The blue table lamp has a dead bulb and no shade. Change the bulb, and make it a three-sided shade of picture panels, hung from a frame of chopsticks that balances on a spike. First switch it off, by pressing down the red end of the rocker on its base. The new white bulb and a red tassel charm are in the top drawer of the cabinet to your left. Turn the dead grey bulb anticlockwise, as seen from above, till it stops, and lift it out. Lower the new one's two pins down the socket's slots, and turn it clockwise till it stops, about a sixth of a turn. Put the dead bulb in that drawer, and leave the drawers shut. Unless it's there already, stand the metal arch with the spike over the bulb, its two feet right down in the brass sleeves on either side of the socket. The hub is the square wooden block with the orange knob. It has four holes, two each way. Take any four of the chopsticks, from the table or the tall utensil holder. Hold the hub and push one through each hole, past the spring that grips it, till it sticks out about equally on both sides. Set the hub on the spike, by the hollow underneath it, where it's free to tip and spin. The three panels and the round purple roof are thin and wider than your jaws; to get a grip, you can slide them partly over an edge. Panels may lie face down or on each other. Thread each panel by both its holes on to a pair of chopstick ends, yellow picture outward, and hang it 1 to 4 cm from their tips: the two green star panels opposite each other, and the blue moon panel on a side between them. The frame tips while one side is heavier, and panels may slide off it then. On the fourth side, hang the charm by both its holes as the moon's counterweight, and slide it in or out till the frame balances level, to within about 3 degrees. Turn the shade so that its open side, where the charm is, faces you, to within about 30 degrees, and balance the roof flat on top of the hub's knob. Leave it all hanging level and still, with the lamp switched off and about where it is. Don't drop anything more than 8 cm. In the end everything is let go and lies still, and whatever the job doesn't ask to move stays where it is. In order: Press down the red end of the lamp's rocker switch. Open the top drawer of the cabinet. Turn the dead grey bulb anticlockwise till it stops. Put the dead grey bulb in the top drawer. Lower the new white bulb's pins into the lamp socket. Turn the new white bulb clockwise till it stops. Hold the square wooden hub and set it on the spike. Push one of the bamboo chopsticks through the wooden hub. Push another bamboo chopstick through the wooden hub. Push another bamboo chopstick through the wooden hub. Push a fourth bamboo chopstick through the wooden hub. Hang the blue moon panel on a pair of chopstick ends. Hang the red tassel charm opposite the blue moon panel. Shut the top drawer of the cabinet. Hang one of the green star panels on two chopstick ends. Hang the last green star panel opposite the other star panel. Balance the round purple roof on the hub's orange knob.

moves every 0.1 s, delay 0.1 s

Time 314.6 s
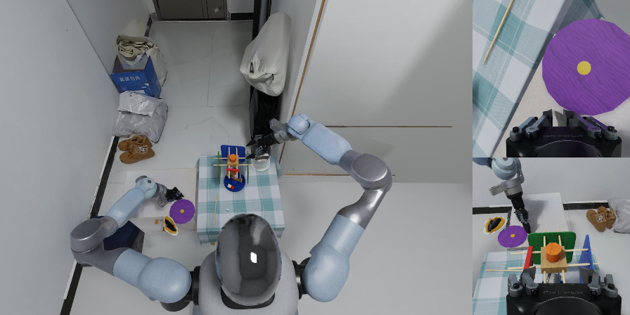C557 R511751420430571502504502600069e611673343 L422829396533591524425541448018e375713303

R524494485500504501500 L501501497e501494503
R534491485500505501500 L501501498e501494504
R521496488500503501500 L500501498
R519496487500503501500e521508480 L501497499
R526497484500504501500 L501493500
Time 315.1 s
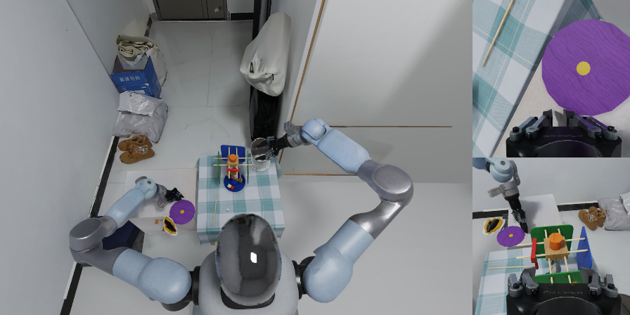C557 R522748415429570507511502599069e623674332 L422829395533591524425540448018e375711302

R531494483500505502500 L501489501
R518497487 L501491502
R519497487500503501500 L500489502
R526497483499504501500 L498486501
R534496482499505501500 L497483502
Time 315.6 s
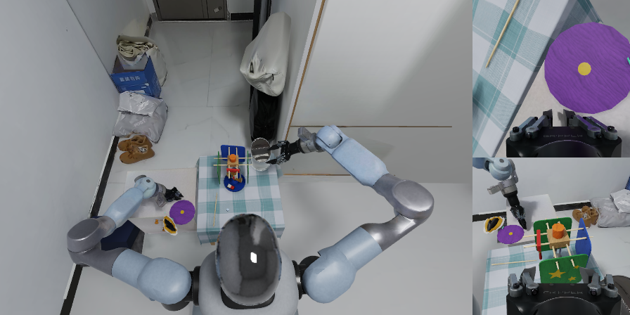C557 R537745409428568513520502598069e633678319 L421825394533592523425540448018e374710301

R519497487e515514477 L499488503
R519496487500503501500e514517476 L512495498504498497500
R524495484500504502500 L523500494507496494500
R532496482500505502500 L530504487507497492500
R519497487 L522504489504499495500
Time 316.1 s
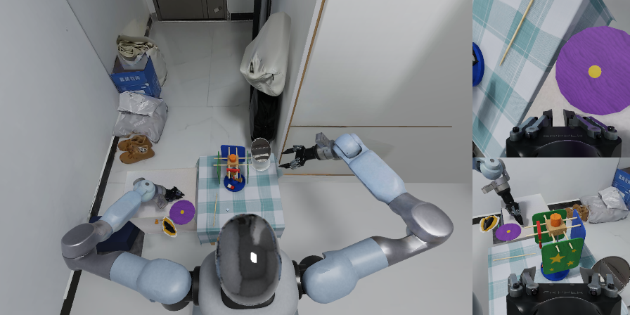C557 R551743403428566519527502596069e641684306 L427822394537587533430550448018e372709296

R506499494 L523503486504498495500
R498500497 L529502485507495492500
R499501498 L532504479507496491500
R499501498 L532505475507496492500
R499501499 L532504475508496492500
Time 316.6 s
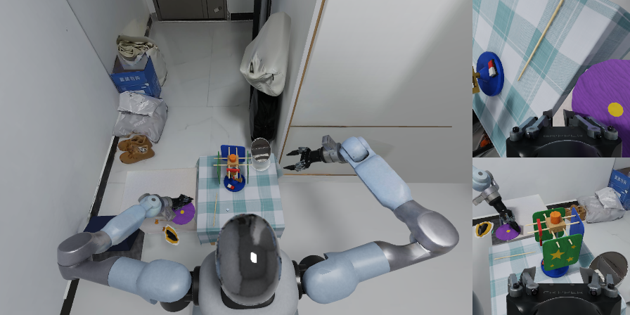C557 R552742402427566519527502596069e643686302 L439823389543577547441564451018e371711289

R499501499 L531505473507496492500
R499501499 L527504470507495491500
R499501499 L525503468509495490500
R499501499 L517505472506497493500
L507505469506496493500
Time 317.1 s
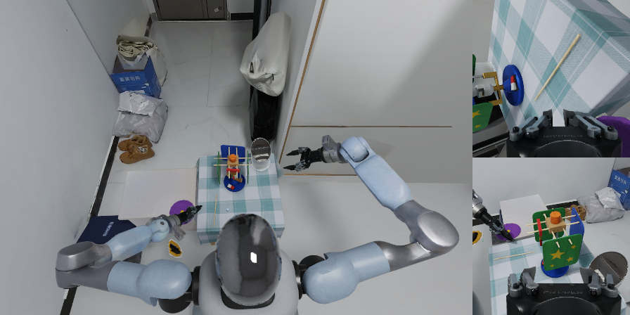C557 R552742402427566519527502596069e643686302 L452824377549562562454578457018e370713283

L500501468511493491500
L491508458508493492500
L484509460506495493500e499507485
L478507468507495494500e500508487
L475509470507495495500
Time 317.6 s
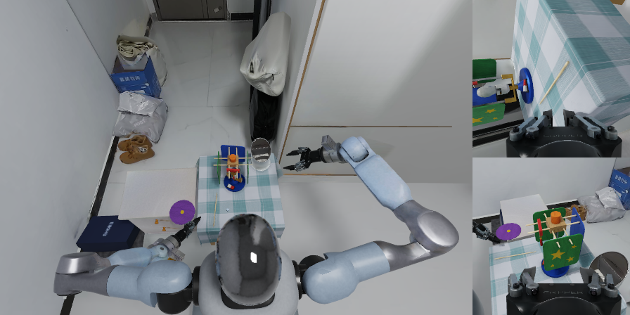C557 R552742401427566519527502596069e643686302 L448823362549542577471591470018e370716279

L474509471506495495500
L473509471506495495500
L471510473506495495500
L469511475506496495500
L468511477507496495500
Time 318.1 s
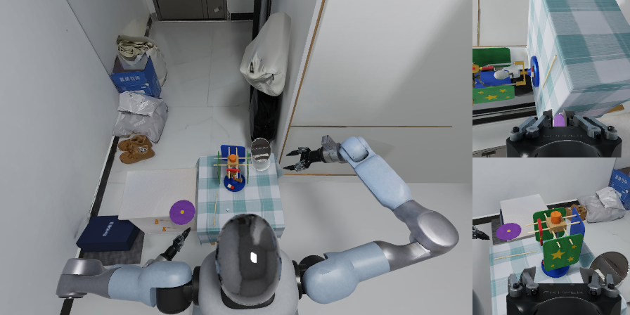C557 R552742401427566519527502596069e643686302 L435824349545525586483597481018e371722277

L466512483507495495500
L465513487507495495500
L467511491507496496500e508525488
L478508494504498498500e505516486
L480506500503497498500
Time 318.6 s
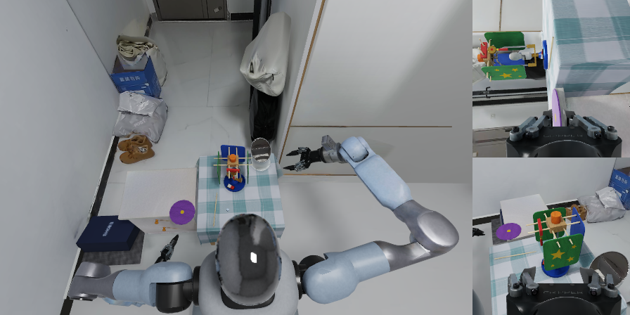C557 R552742401427566519527502596069e643686302 L420828343540511591492599491018e375733275

L483504505504497497500
L485505505504498497500
L486504504503498498500e505511490
L488504503e503508487
L489503502501498499500
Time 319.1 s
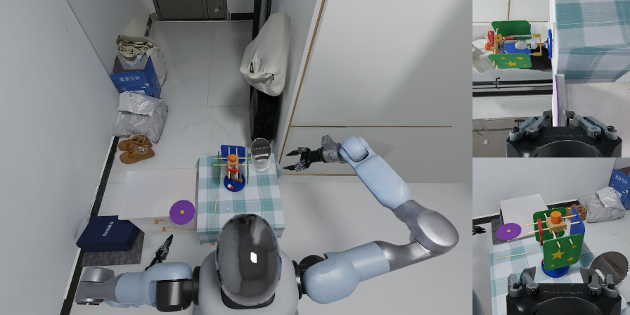C557 R552742401427566519527502596069e643686302 L413829344537504593497600497018e377738272

L492502502
L494502503502499499500
L494502503e504508490
L495502502502499499500e504508489
L492502501
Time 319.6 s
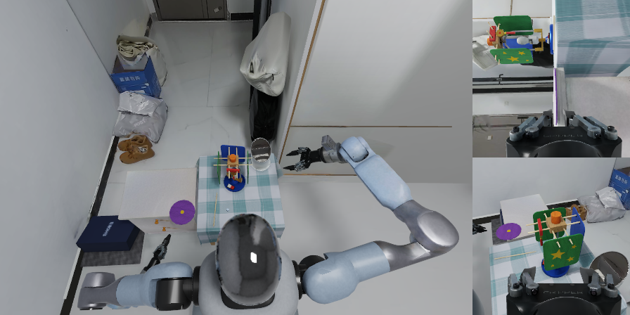C557 R552742401427566519527502596069e643686302 L409830345536502593498600499018e378741269

L497501501
hold
hold
hold
L505500509
L509499517
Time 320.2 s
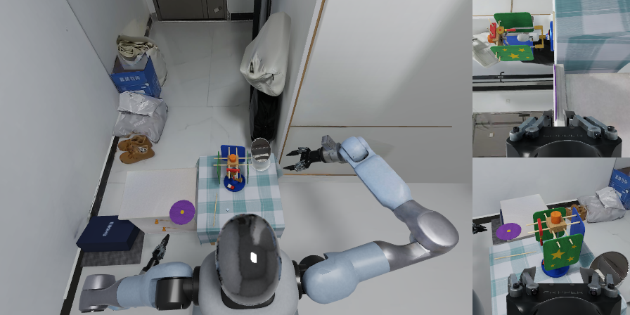C557 R552742401427566519527502596069e643686302 L409831346535502594498600499018e379742268

L513497523
L514497523e503505496
L514498522501500498500e504507494
L510498520
L507499512
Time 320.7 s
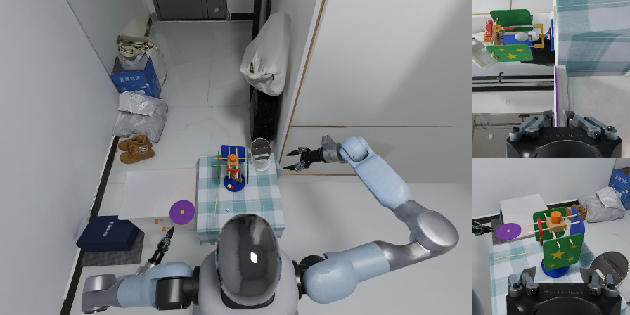C557 R552742401427566519527502596069e643686302 L414830356535501594499600500018e380743267

L506498512
L506499512
L506498513e503504495
L504499508e502504492
L501499505
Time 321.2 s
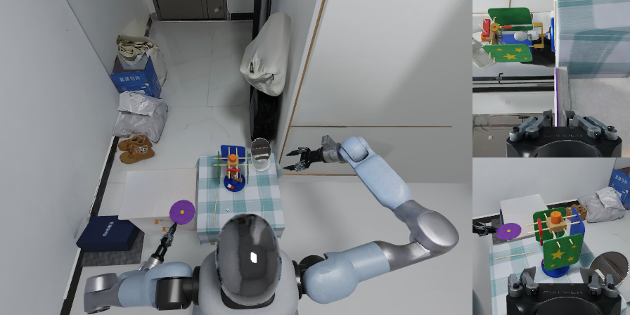C557 R552742401427566519527502596069e643686302 L416829362535500594499600500018e380745268

L503501504
L504500506
L504499507
L503498508
L504499507e502504495
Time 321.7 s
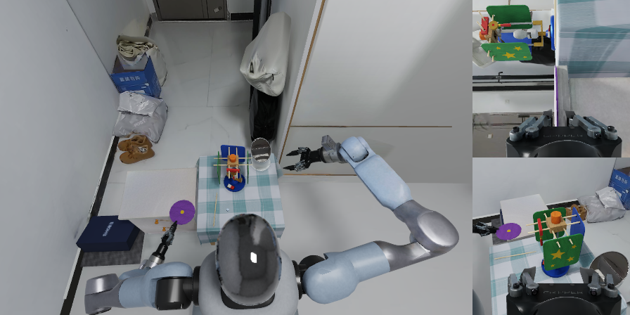C557 R552742401427566519527502596069e643686302 L417830364535501594499600500018e381746267

L503499505e502503494
hold
hold
hold
hold
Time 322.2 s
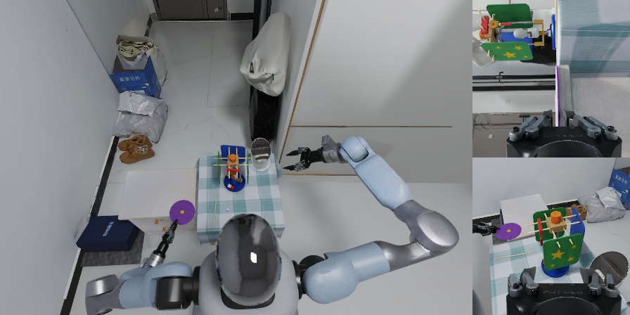C557 R552742401427566519527502596069e643686302 L418829365535500594499600500018e381746266

L501500500500500500482
L501500500500500500482
L501500500500500500490
hold
hold
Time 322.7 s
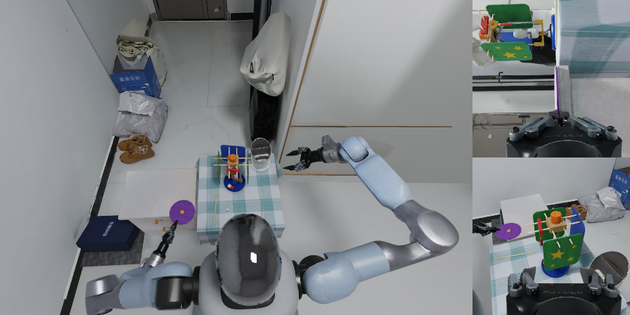C557 R552742401427566519527502596069e643686302 L418830365535500594499600500003e381745265

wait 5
L500494499
L500488498
L499477496
L499468495
L510457499501501499499
L521450503502501497499e487468492
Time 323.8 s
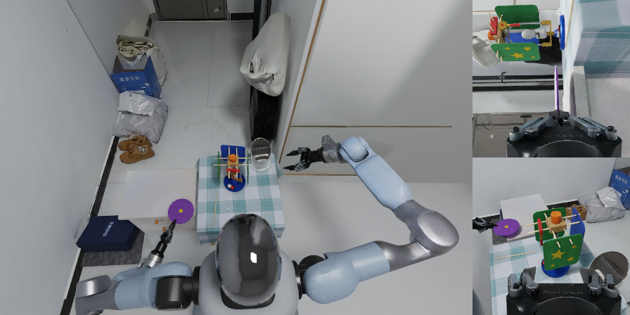C557 R552742401427566519527502596069e643686302 L419818364535500594499600500003e376736264

L530447508502501496499e490472493
L532449509502502497499
L534450512502502497499
L535453514502502498499
L537453517502502498499
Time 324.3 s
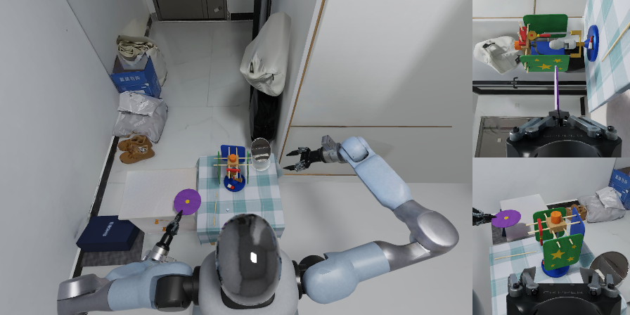C557 R552742401427566519527502596069e643686302 L434794369538497593502600503003e372724263

L537453519502502498499
L538454520502502499499
L538455521
L538456523
L539456523e503511501
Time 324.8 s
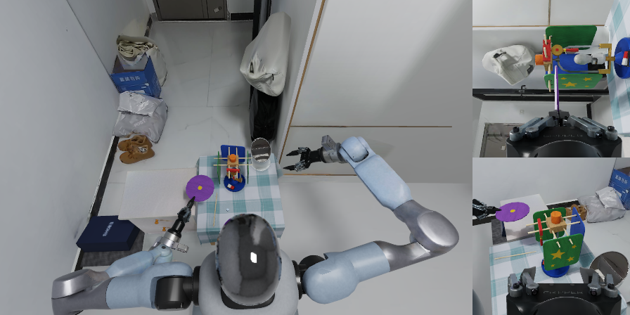C557 R552742401427566519527502596069e643686302 L452775380539496592503600503003e371721265

L539458525e505518502
L539459525501500500499
L534466524
L530470522
L526477521500499500499
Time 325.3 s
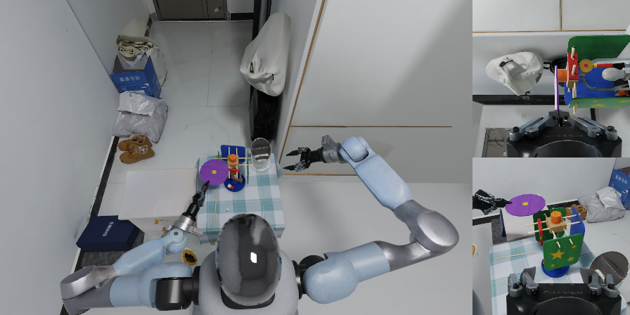C557 R552742401427566519527502596069e643686302 L469759392539497592502600503003e374730269

L516483513
L518485514e512525506
L522491520499498501499e518536511
L525490524499497500499
L516490516
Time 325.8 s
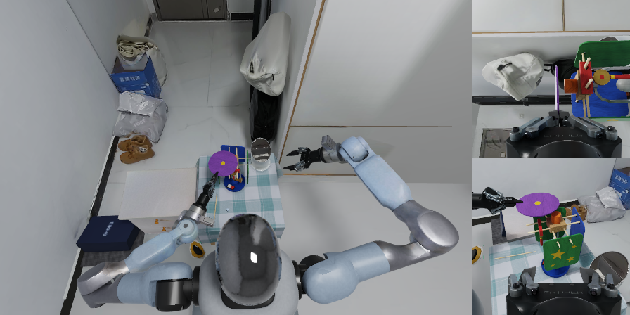C557 R552742401427566519527502596069e643686302 L480754401537499593501600501003e380744274

L514497514500499500499
L514503516
L516502516499499500499e521528508
L511502514e520526502
L507503511499499499499
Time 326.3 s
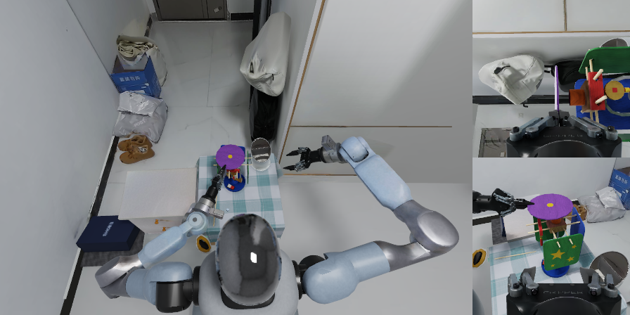C557 R552742401427566519527502596069e643686302 L487753408536499593501600500003e388754280

L505503509
L505502507499499500499
L504501505e513514498
L502503503e512514492
L499507502
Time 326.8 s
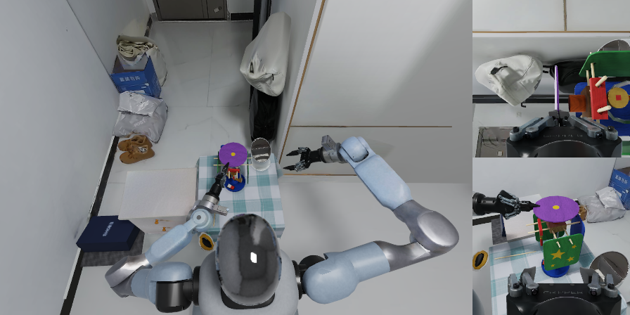C557 R552742401427566519527502596069e643686302 L490754410535500594501600500003e393761281

L498509502
L499507501
L499505501e508509491
L500503500e508509492
L498503501
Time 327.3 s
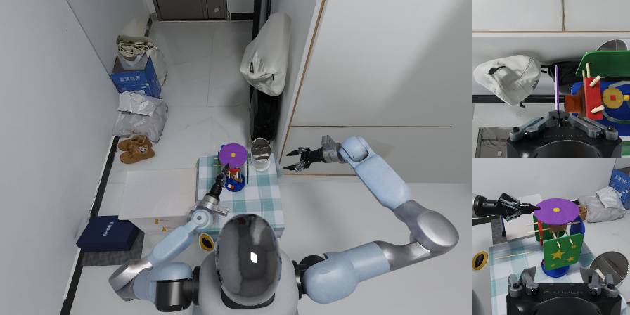C557 R552742401427566519527502596069e643686302 L490756410535500594501600499003e396764278

L499502501
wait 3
L499503500
L499504500
L500505500
L500505500e507507493
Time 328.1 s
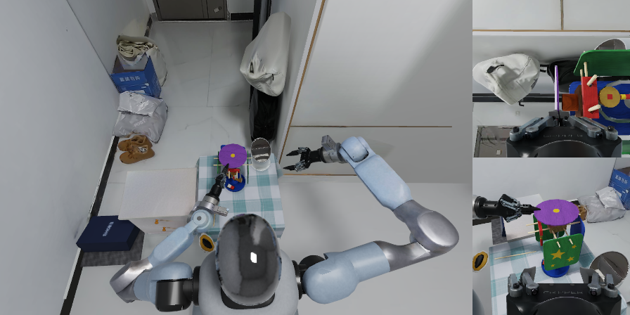C557 R552742401427566519527502596069e643686302 L489757411534500594501600499003e397765277

L500504499e509509491
L498504500
L498504501
L500503501
hold
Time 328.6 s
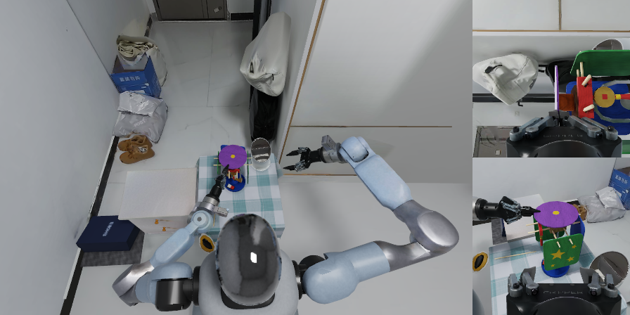C557 R552742401427566519527502596070e643686302 L489759411534501594501600499003e399767275

Le504504497
Le504504497
hold
hold
hold
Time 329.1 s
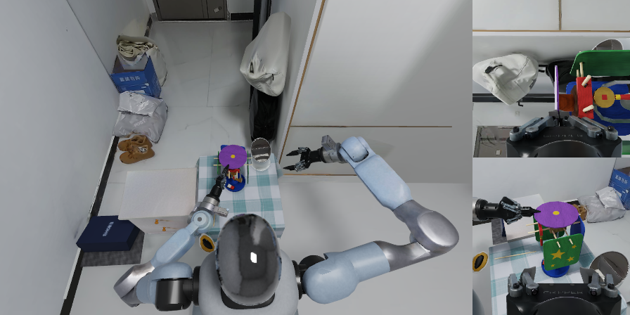C557 R552742401427566519527502596070e643686302 L489759411534500594501600499003e400768274

hold
L500501500499500500515
L500501500499500500515
L500499500500500500512
hold
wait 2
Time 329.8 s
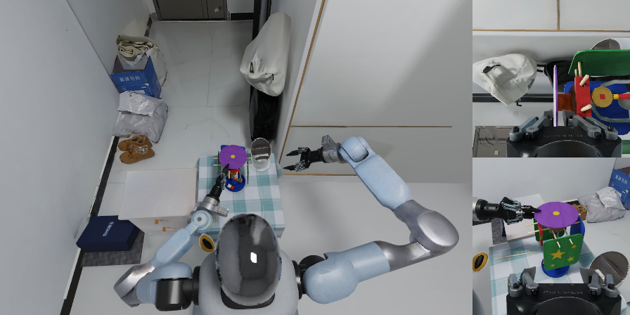C557 R552742401427566519527502596070e643686302 L489760411534501594501600498016e400767273

hold
L499499498
L499499497
L497500493
L495500489
L492501480e495496477
L489501474e494494470
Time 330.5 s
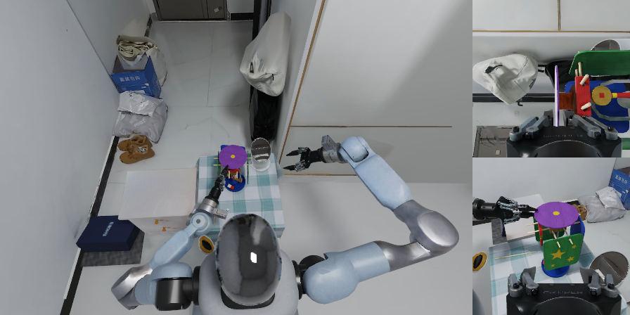C557 R552742401427566519527502596070e643686302 L487759406534501594501600499016e397765269

L486503469
L483502468
L486502474
L484502475
L481501475e488478471
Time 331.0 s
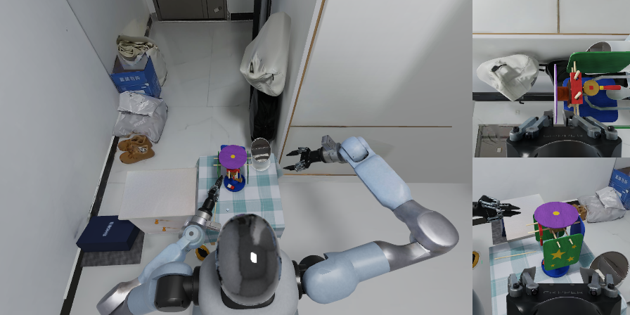C557 R552742401427566519527502596070e643686302 L480759393534500594501600499016e392758256

L482503476e489478471
L488502484
L489502489
L488500491
L488501492
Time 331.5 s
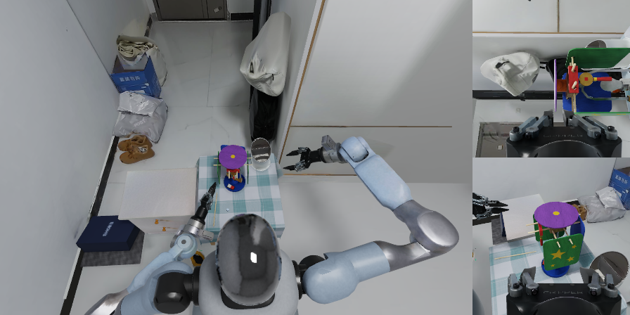C557 R552742401427566519527502596070e643686302 L473760385534501594501600499016e387749247

L491501493
L493501494e498493491
L495501495e500495492
L495501496
L495500497
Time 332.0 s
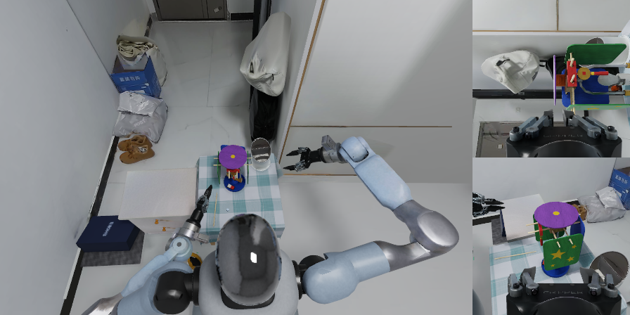C557 R552742401427566519527502596070e643686302 L470760382534501594501600499016e385744243

L495500496
L496500496
L498501497
hold
hold
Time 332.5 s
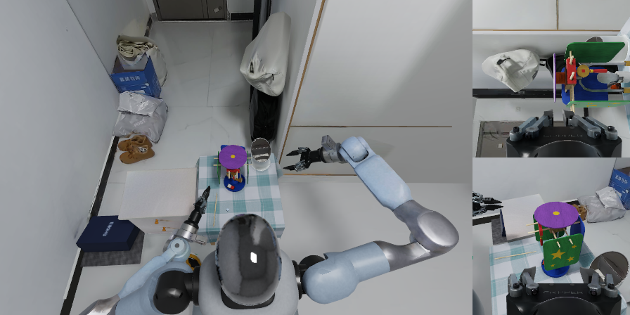C557 R552742401427566519527502596070e643686302 L468760381534501594501600499016e384741242

hold
hold
hold
hold
hold
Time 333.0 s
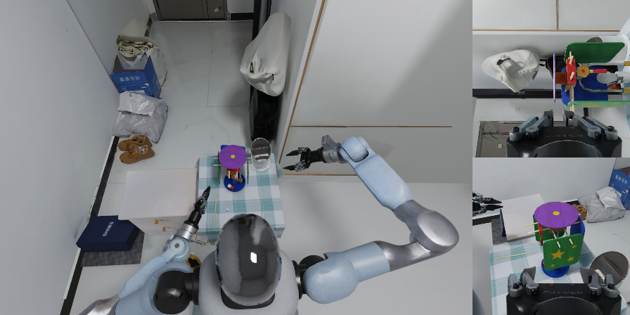C557 R552742401427566519527502596070e643686302 L468760381534501594501600499016e384741242

hold
hold
hold
hold
hold
